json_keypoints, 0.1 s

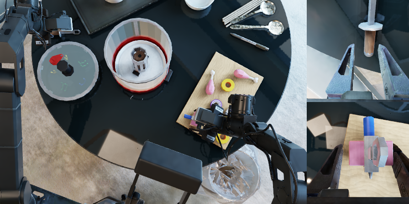R 374 -82 27, -1 68 -73, 100 2 0, 59. L 494 494 41, 27 7 -96, -88 -39 -27, 32. Camera 239 19 960, 15 6 -99, 34 -94 0
{"right": {"points": [375.4, -163.2, 115.3, 334.3, -82.3, 27.4, 413.0, -80.9, 27.2]}, "left": {"points": [462.2, 485.5, 156.7, 471.6, 484.1, 34.3, 517.1, 504.1, 48.4]}}

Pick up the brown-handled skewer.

{"right": {"points": [375.3, -163.2, 115.3, 333.8, -82.4, 27.4, 413.4, -80.9, 27.1]}, "left": {"points": [460.5, 491.2, 148.5, 468.9, 489.5, 26.0, 515.0, 509.7, 40.0]}}
